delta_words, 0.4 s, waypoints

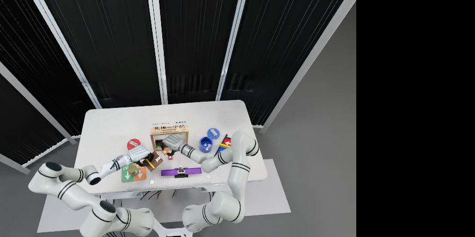R -87 1062 478, -53 78 -32, -70 -20 69, 25, tips -16 97 109, -32 119 134, -29 87 77, -41 86 60, -60 81 54. L -175 1071 415, 55 74 -37, 70 -18 69, 7, tips 14 97 104, 40 106 133, 36 84 80, 49 85 63, 64 81 53. Camera 1233, -1 83 55, 100 1 0

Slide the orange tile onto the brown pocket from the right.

R left 11 down 4 near 8 tipaway 0 close 25t500500500i500500500l500500500 L right 0 tipaway 0 close 7t500500500i500500500l500500500
